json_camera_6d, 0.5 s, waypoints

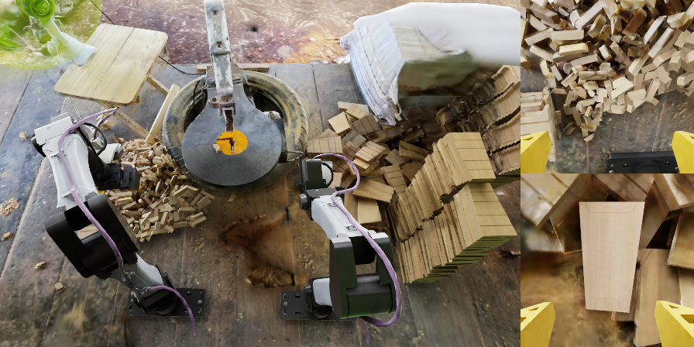R 192 62 954, 36 -2 93, 93 5 -36, 69. L -373 41 834, 10 46 88, 99 -12 -5, 81. Camera 928, 2 -50 -87
{"right": {"position": [0.192, 0.062, 0.954], "rotation": [0.037, -0.999, -0.035, 0.932, 0.047, -0.359], "gripper": 0.069}, "left": {"position": [-0.373, 0.041, 0.834], "rotation": [-0.086, -0.881, 0.466, 0.991, -0.125, -0.053], "gripper": 0.081}}

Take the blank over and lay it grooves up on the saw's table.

{"right": {"position": [0.208, 0.065, 0.992], "rotation": [0.036, -0.994, -0.099, 0.895, 0.076, -0.439], "gripper": 0.070}, "left": {"position": [-0.373, 0.040, 0.834], "rotation": [-0.086, -0.883, 0.461, 0.991, -0.124, -0.054], "gripper": 0.082}}
